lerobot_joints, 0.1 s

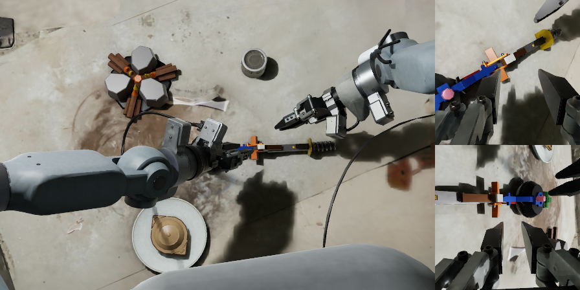R joints 5 63 -129 49 -42 30 58, 367 -163 97, -17 78 -60, 6 62 78, 20. L joints 7 -57 89 -91 -100 -3 -8, 325 -69 113, 20 -67 -71, -53 -69 50, 38. Camera 117 19 1204, 20 -3 -98, -14 -99 0
{"right_j1.pos": 4.7, "right_j2.pos": 63.3, "right_j3.pos": -129.1, "right_j4.pos": 49.1, "right_j5.pos": -42.1, "right_j6.pos": 29.7, "right_j7.pos": 58.4, "right_grip.pos": 19, "left_j1.pos": 7.3, "left_j2.pos": -57.1, "left_j3.pos": 89.5, "left_j4.pos": -91.5, "left_j5.pos": -99.8, "left_j6.pos": -3.0, "left_j7.pos": -7.8, "left_grip.pos": 37}

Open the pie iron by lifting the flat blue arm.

{"right_j1.pos": 7.3, "right_j2.pos": 59.5, "right_j3.pos": -129.4, "right_j4.pos": 58.0, "right_j5.pos": -35.0, "right_j6.pos": 24.5, "right_j7.pos": 51.3, "right_grip.pos": 32, "left_j1.pos": 2.2, "left_j2.pos": -56.7, "left_j3.pos": 91.8, "left_j4.pos": -93.9, "left_j5.pos": -95.0, "left_j6.pos": 1.1, "left_j7.pos": -6.8, "left_grip.pos": 37}
